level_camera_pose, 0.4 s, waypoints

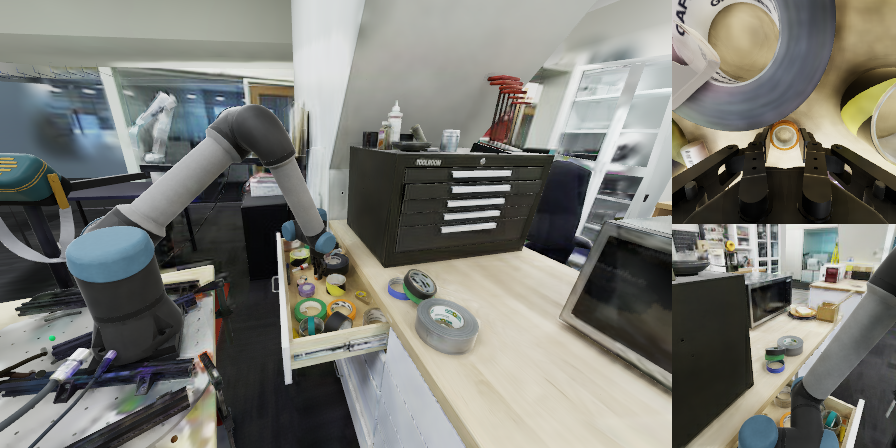R -67 590 903, 0 100 1, 48 1 -88, 31. Camera 462, 1 36 93, 100 -2 0
R483648476500600501548501412031

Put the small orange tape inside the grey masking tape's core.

R483647475500600501548501412000
